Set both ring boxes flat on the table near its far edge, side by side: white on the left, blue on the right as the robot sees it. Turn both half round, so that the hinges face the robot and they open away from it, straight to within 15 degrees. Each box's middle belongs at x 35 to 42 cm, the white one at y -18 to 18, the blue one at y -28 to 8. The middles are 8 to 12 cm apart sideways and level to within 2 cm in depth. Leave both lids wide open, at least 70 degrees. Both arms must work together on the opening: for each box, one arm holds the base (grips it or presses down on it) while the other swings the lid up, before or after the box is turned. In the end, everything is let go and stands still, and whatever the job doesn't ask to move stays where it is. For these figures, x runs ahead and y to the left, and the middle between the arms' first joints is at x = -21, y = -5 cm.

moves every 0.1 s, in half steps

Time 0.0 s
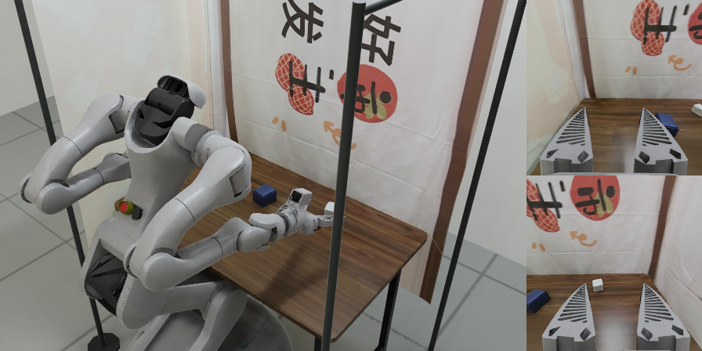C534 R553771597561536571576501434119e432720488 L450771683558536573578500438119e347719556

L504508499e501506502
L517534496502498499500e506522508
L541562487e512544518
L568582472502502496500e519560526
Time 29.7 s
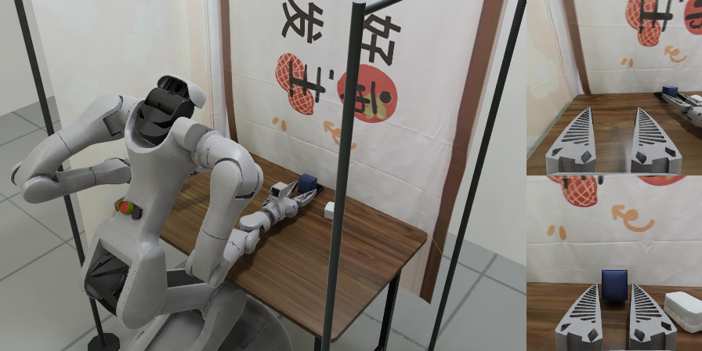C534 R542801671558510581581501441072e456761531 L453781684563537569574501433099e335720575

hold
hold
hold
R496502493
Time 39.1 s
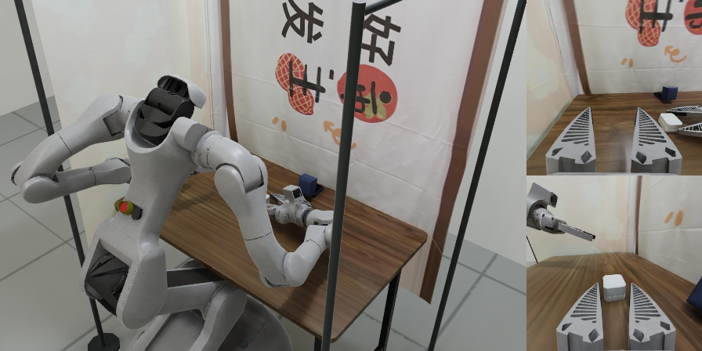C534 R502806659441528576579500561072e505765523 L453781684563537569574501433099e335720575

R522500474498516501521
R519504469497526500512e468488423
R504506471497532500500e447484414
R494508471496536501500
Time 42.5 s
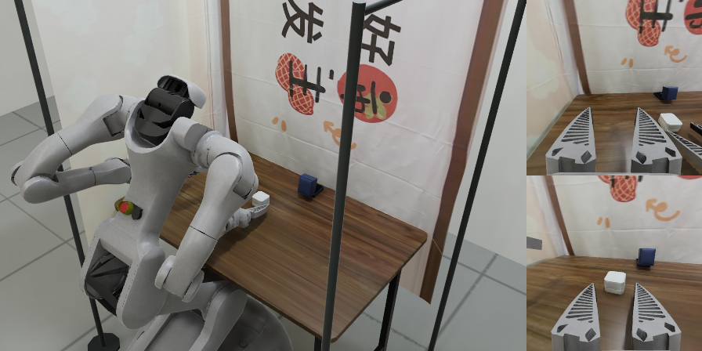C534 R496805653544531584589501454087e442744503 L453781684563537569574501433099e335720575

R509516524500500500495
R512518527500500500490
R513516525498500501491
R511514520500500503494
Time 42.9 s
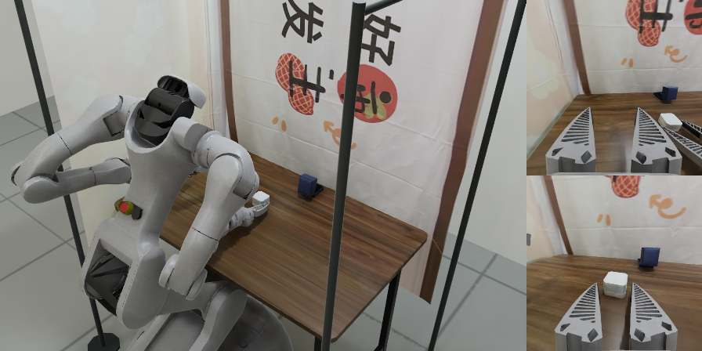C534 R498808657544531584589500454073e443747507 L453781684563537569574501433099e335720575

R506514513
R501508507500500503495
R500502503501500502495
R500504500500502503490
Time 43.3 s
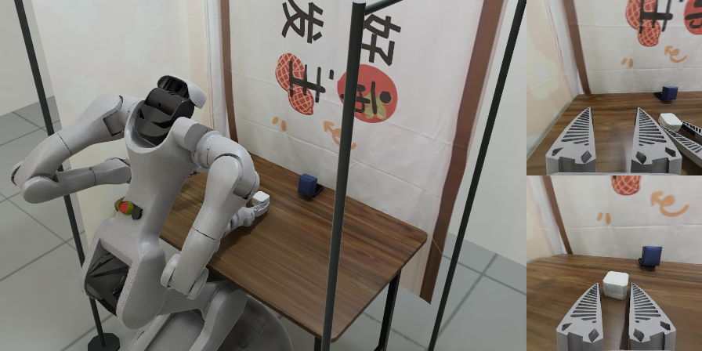C534 R499809659543531585589500454066e444749509 L453781684563537569574501433099e335720575

R500504500500502503490
R500504500498502501490
R500504497498500501490
R499504498498500501490
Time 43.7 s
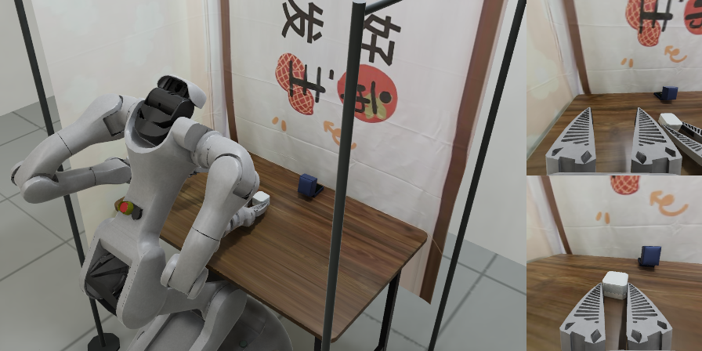C534 R499809659544531584589500454053e443749509 L453781684563537569574501433099e335720575

R497502500500500500490
R497502500500500500495
R497502500500500500495
R497502500500500500495
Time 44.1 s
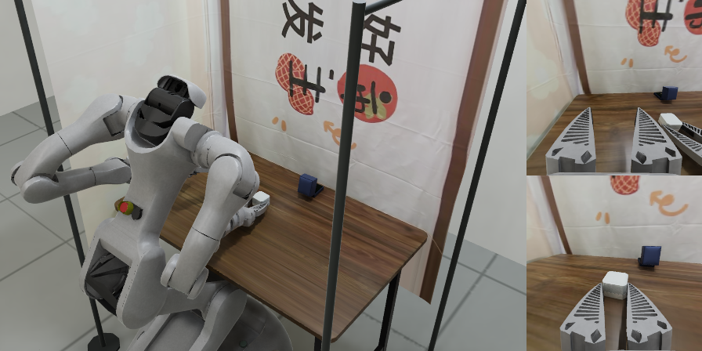C534 R499809659544531584589500454053e444749509 L453781684563537569574501433099e335720575

R497502500500500500505
hold
hold
R499500498500492500500
R502498499500486500500
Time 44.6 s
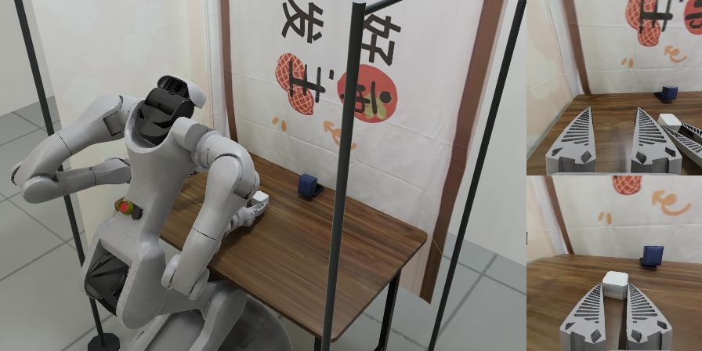C534 R498809659541531586590501457053e446749507 L453781684563537569574501433099e335720575

R509498495500474500500
R509498495500462500500
R509498495499452498500
R507498496499448496500
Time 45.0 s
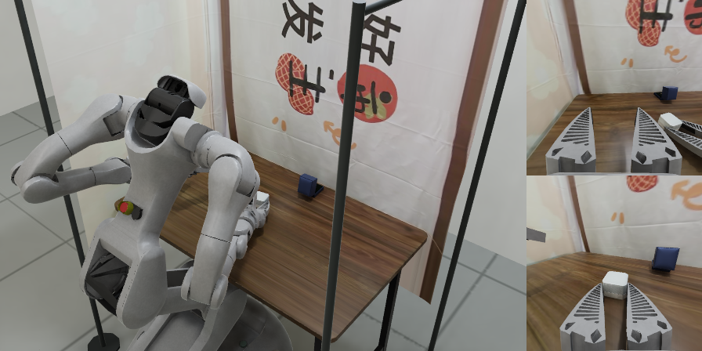C534 R499809659515532594599502484053e459754502 L453781684563537569574501433099e335720575

R507498499499446496500
R507498499500446497500
R513500500500450497500
R514500501502456496500
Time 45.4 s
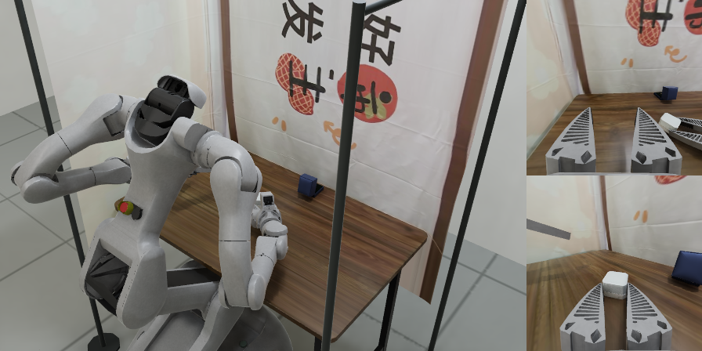C534 R498809659480531593598503520053e480760502 L453781684563537569574501433099e335720575

R514502501501468494500
R514504501499480496500
R513502500500490497516
R511502501500498497516
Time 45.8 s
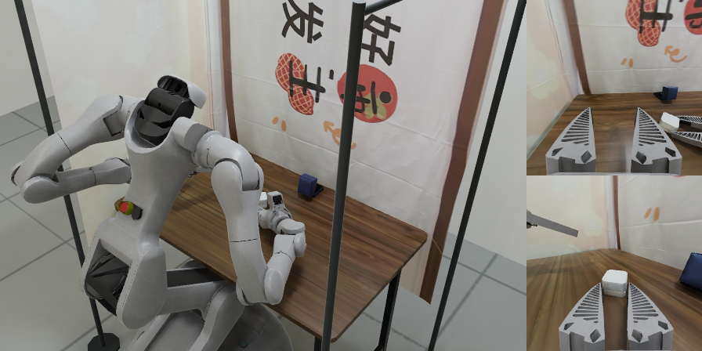C534 R499810659469532589595502533062e490762506 L453781684563537569574501433099e335720575

R507496502502500499511
R507494502
R504494502
R503494500
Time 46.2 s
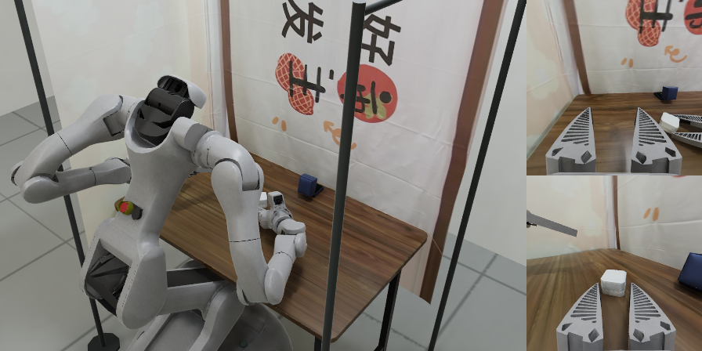C534 R500810659469532590595501532067e490762506 L453781684563537569574501433099e335720575

R501496502
R503498500500514500500
R502498499500528500500
R496506493498532501500
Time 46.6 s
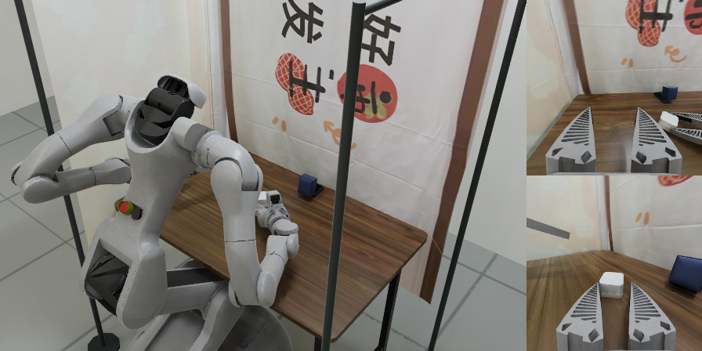C534 R502808659481531593598500520067e484761503 L453781684563537569574501433099e335720575

R490508490497532503500
R489508493497520503500
R488508495498506501500
R495508497
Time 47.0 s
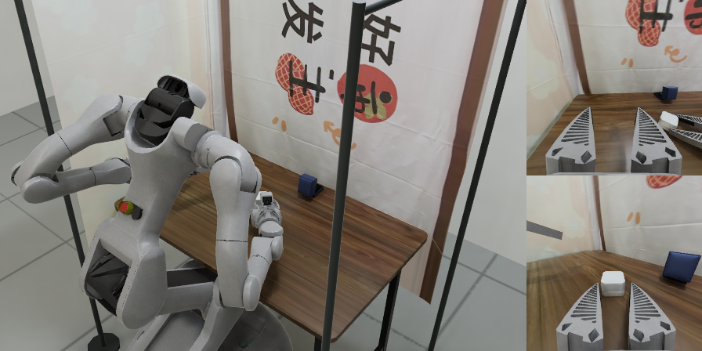C534 R502808659491531595600501509067e476759501 L453781684563537569574501433099e335720575

R495506497
R494504499
R494504499
R496504498
R499504498
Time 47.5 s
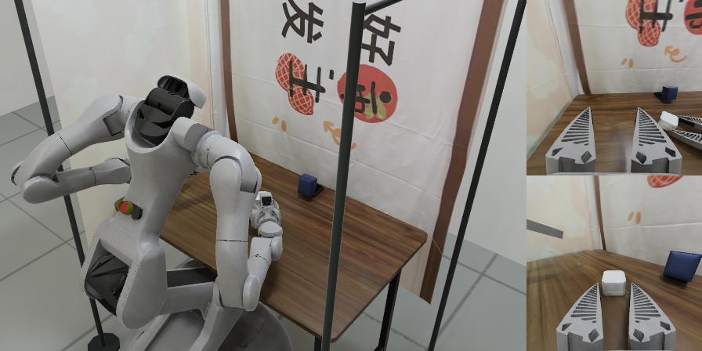C534 R501809658491531595600500509067e476759500 L453781684563537569574501433099e335720575

hold
hold
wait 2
L512502495498504501500e503506503
L543510483498516501500e506524513
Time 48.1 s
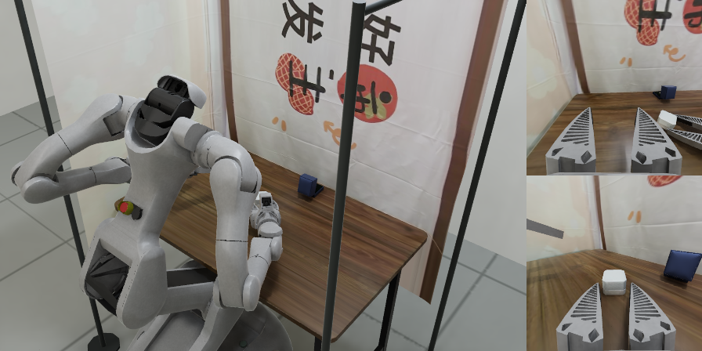C534 R501809658491532594600500509067e476759500 L455782683564538567572500430099e335722576

L583518468500530503500e514550530
L609528456499540506500e523570546
L622532446499548508500e532584561
L616534446498550510500e540586571
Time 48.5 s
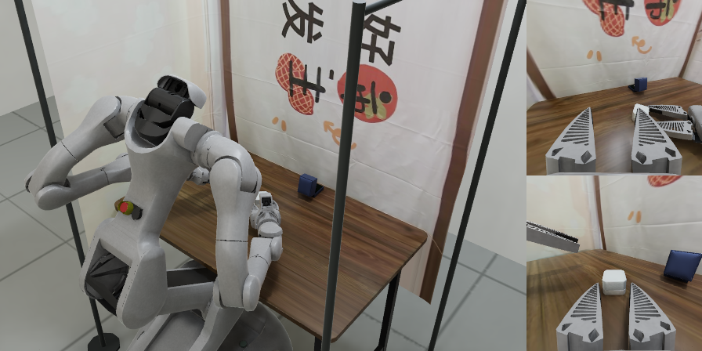C534 R501809658491532594600500509067e476759500 L474788673577541548552502415099e339732583

L601534450497550513500e546584581
L583530460496546514500e550576586
L565524469496538514500e550564583
L547514482496528511500e544548572
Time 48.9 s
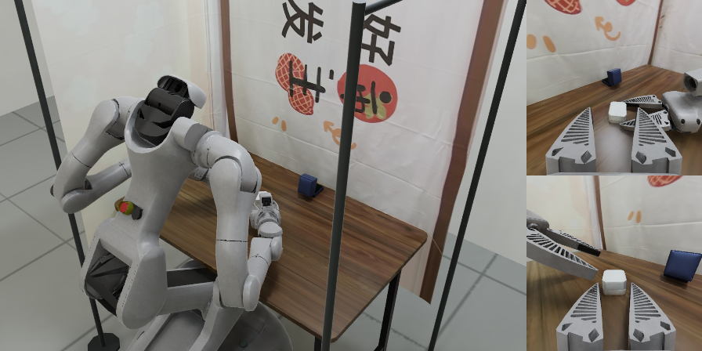C534 R501809658491532594600500509067e476759500 L492795662584552517519501402099e349748600

L531508490496520508500e536534559
L516502497499512506500e523520538
L507500502500506503500e510508518
hold
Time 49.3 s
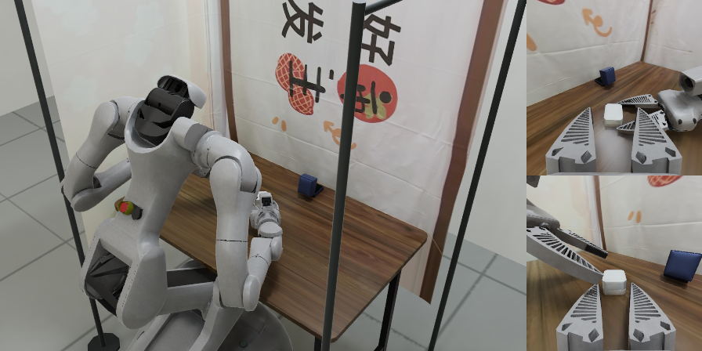C534 R501809658491532594600500509067e476759500 L495796661583554510512500401099e353751606

hold
hold
hold
L503508500
L507512502
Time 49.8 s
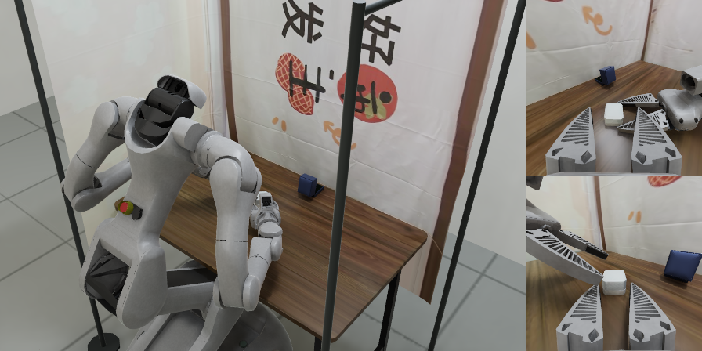C534 R501809658491532594600500509067e476759500 L495797661583555509511500401099e353752607

L517516502502502499495
L524520507503502500495
L526522507501502502493
L528520506502500499493
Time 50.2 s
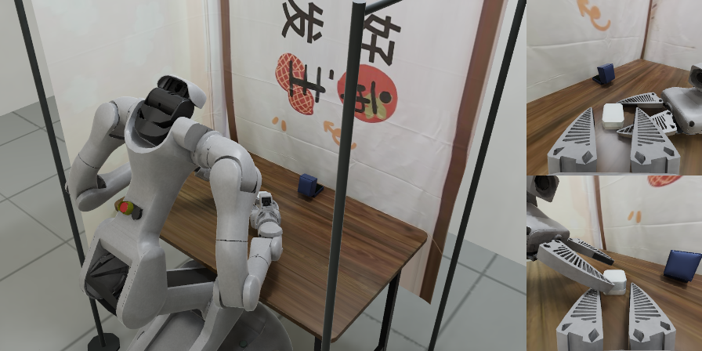C534 R501809658491532594600500509067e476759500 L499801661583555508510500400093e356753610

L521518506502500499493
L517510504502500499493
L511502504502500499493
L507498502500500500493
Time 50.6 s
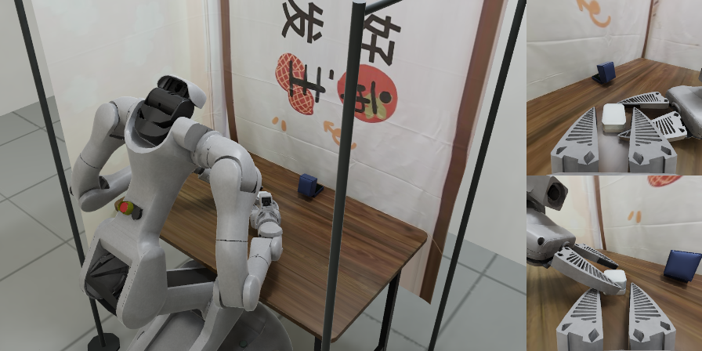C534 R501809658491532594600500509067e476759500 L501804662583555509510500401080e358755611

L504498502500500500493
L502498499500500500493
L502498496502500499493
L503500497500500500493
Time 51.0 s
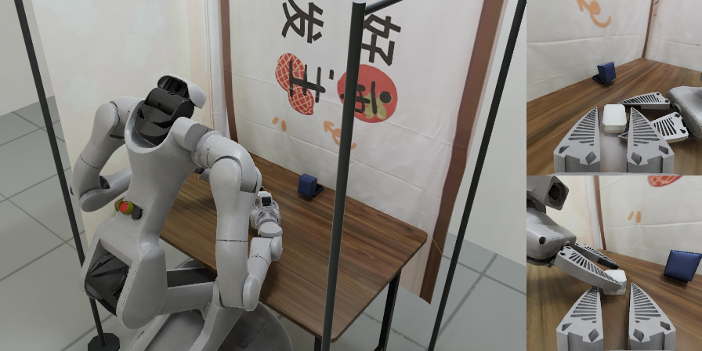C534 R501809658491532594600500509067e476759500 L502804662583555509510500401069e358755611

L502500499500500500493
L500498500500500500493
L500498500500500500493
L500500500500500500493
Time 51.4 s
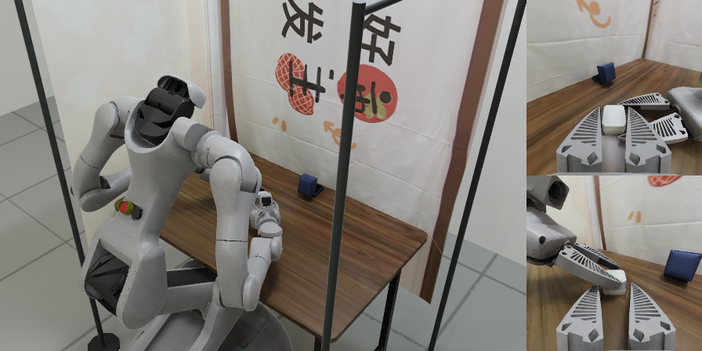C534 R501809658491532594600500509067e476759500 L502804662583555509510500401057e358755611

L500502500500500500493
L500502500500500500493
L500500500500500500493
L500500500500500500493
